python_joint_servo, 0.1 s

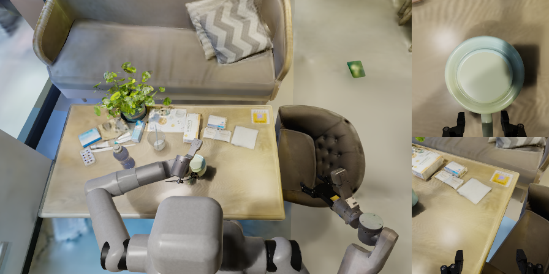R joints -52 31 76 -128 32 45 68, 260 -421 316, 74 35 -58, 42 -91 -1, 70. L joints -59 34 81 -107 -137 39 78, 360 66 79, 19 -7 -98, -37 -93 0, 49. Camera -7 -39 1275, 43 2 -90, 1 -100 -2
right.servo_j([-0.900, 0.543, 1.318, -2.230, 0.561, 0.786, 1.193])
right.gripper.move(0.070)
left.servo_j([-1.022, 0.594, 1.413, -1.867, -2.388, 0.672, 1.369])
left.gripper.move(0.049)

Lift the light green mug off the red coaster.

left.servo_j([-1.074, 0.558, 1.519, -1.779, -2.359, 0.637, 1.268])
left.gripper.move(0.044)
